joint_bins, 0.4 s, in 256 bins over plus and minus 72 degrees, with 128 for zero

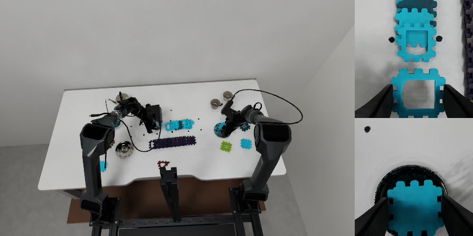R joints -6 109 -55 42 34 -93, 359 -278 46, 26 33 -91, 78 -62 0, 52. L joints -17 125 -86 -33 49 89, 401 73 53, 3 -45 -89, -100 -5 -1, 52. Camera -161 -19 1024, 52 -1 -86, -7 -100 -2

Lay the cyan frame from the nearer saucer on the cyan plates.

128 128 128 128 128 128 104 128 128 128 128 128 128 106
